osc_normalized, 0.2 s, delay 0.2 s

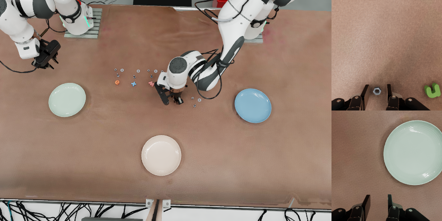R 361 -530 174, 0 1 -100, 88 -47 0, 32. L 463 75 13, 0 -1 -100, -89 -46 1, 32. Camera 870 25 1033, -31 0 -95, -2 100 1

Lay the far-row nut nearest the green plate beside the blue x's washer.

[0.000, 0.000, 0.000, 0.000, 0.000, 0.000, 0.28, -0.004, -0.001, 0.002, 0.000, 0.000, 0.000, 0.27]
